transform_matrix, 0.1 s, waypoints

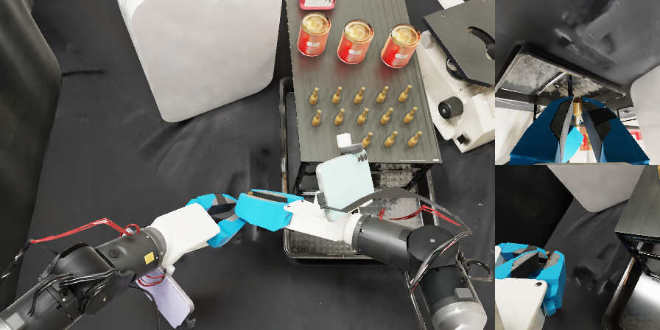R 289 -33 182, 44 76 -48, 40 -65 -65, 24. L 278 -10 160, 50 -51 -70, 75 66 5, 10. Camera 47 -20 886, 40 -1 -92, 1 -100 2
right matrix: 0.804 0.404 0.437 0.289 -0.087 -0.646 0.758 -0.033 0.589 -0.647 -0.484 0.182; gripper: 0.024
left matrix: -0.437 0.747 0.501 0.278 0.547 0.663 -0.511 -0.010 -0.714 0.051 -0.698 0.160; gripper: 0.010

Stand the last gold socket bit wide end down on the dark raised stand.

right matrix: 0.798 0.399 0.452 0.294 -0.095 -0.656 0.748 -0.034 0.595 -0.640 -0.486 0.181; gripper: 0.021
left matrix: -0.439 0.743 0.505 0.278 0.552 0.667 -0.501 -0.009 -0.709 0.059 -0.703 0.160; gripper: 0.000
